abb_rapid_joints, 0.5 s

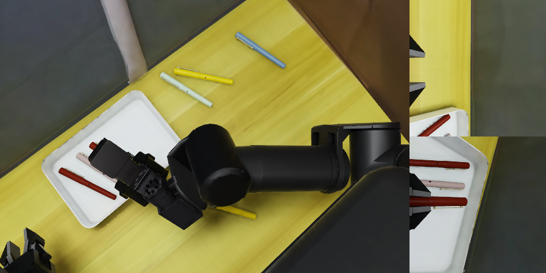R joints -11 -7 51 -108 -52 50 -62, 365 94 92, 65 19 -73, 29 -96 1, 12. L joints 27 21 17 -138 35 63 10, 357 322 115, 71 -1 -71, 0 -100 1, 31. Camera 169 37 857, 17 -14 -98, -63 -77 0
T_ROB_R: MoveAbsJ [-11.4,-6.7,50.7,-108.3,-52.0,49.8,-61.7], vmax, fine, tool0;
T_ROB_R: g_MoveTo 11.8;
T_ROB_L: MoveAbsJ [26.7,21.3,17.4,-137.9,34.8,63.2,9.7], vmax, fine, tool0;
T_ROB_L: g_MoveTo 30.7;

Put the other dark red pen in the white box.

T_ROB_R: MoveAbsJ [-19.7,-2.5,58.7,-91.0,-51.4,39.9,-54.5], vmax, fine, tool0;
T_ROB_R: g_MoveTo 0.0;
T_ROB_L: g_MoveTo 30.1;
